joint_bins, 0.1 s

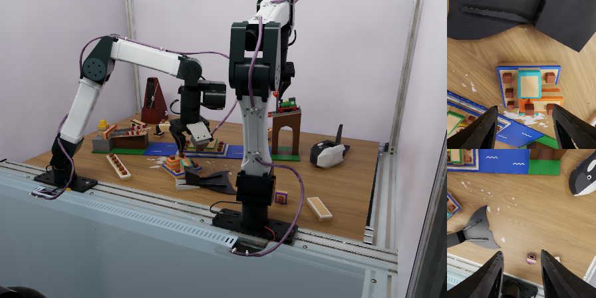R joints 7 78 93 -88 -5 -13, 255 -257 263, 27 12 -95, 35 -94 -2, 35. L joints -63 118 101 -78 -9 58, 196 -19 92, 10 14 -99, -86 52 -2, 53. Camera -722 -550 503, 85 38 -37, 41 -91 0

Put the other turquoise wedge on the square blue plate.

128 128 128 128 128 128 99 145 117 113 138 145 144 151
